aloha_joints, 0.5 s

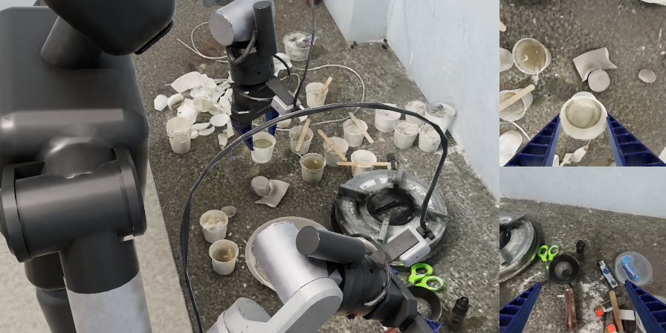R joints -9 -25 -18 -135 -35 85 -91, 437 -294 180, 79 13 -60, 18 -98 1, 103. L joints -71 78 -70 -118 86 64 95, 346 194 108, 10 -21 -97, -90 -43 0, 56. Camera 43 -738 979, 20 69 -70, 96 -28 0
[-1.239, 1.362, -1.225, -2.052, 1.496, 1.118, 1.662, 0.54, -0.165, -0.433, -0.315, -2.351, -0.609, 1.490, -1.581, 1.00]

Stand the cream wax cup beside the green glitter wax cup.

[-1.319, 1.232, -1.225, -2.211, 1.402, 1.204, 1.368, 0.40, -0.165, -0.433, -0.315, -2.351, -0.609, 1.490, -1.581, 1.00]
